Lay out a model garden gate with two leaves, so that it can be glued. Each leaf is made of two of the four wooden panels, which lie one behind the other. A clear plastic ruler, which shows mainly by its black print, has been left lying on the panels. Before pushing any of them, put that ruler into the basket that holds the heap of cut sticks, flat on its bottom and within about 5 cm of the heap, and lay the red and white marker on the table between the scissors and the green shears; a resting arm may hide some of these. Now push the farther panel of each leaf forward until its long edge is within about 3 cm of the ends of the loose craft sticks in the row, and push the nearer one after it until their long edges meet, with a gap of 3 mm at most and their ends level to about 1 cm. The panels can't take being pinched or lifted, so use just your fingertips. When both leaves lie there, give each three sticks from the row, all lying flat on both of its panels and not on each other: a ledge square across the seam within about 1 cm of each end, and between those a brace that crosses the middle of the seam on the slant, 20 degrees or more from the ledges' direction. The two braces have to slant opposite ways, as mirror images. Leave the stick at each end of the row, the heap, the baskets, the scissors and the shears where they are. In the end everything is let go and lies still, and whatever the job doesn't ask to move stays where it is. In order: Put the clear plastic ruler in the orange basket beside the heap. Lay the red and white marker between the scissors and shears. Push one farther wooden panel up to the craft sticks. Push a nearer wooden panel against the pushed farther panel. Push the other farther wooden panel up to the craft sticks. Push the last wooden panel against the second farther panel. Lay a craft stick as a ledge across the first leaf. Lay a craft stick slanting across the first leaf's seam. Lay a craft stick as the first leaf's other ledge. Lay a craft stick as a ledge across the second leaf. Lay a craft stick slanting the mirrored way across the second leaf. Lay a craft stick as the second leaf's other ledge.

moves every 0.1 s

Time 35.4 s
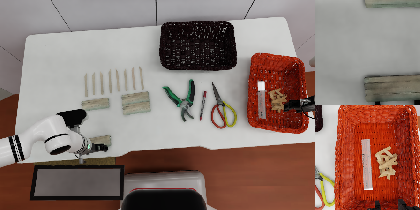C574 R607675295501600509599500489035e614596236 L435711267500600499599500513061e394602249

L497500532501506500500
L499500535501505499500
L500500535
L501500534
L502499534500498500500
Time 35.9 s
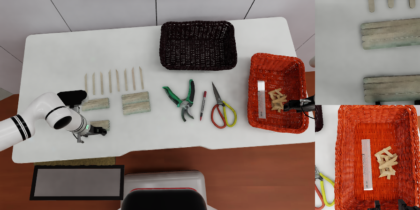C574 R607675295501600509599500489035e614596236 L433711284500600500600500508061e399601254

L502499532500496500500
L502500529500495500500
L502501521500497500500
L502500514
L502500506
